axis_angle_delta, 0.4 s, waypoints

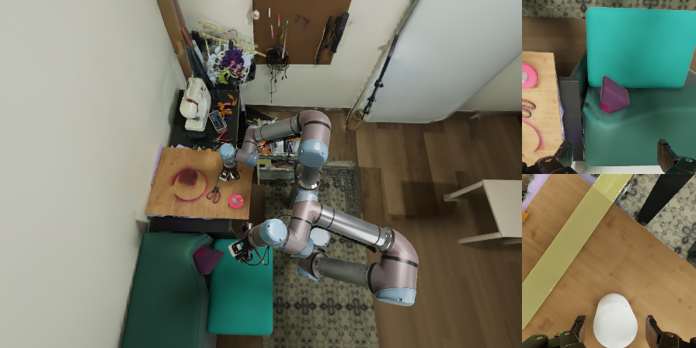R 467 -169 67, 0 0 -100, -57 82 0, 64. L 374 281 404, 44 4 -90, -3 100 3, 87. Camera 284 394 1450, 1 -38 -93, -100 -2 0

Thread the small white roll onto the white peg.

right position: 0.0 0.0 -1.0; rotation: 0.70 0.30 0.65 0.1; gripper: 6.4
left position: 0.0 0.0 0.0; rotation: -0.42 -0.88 -0.23 0.1; gripper: 8.8
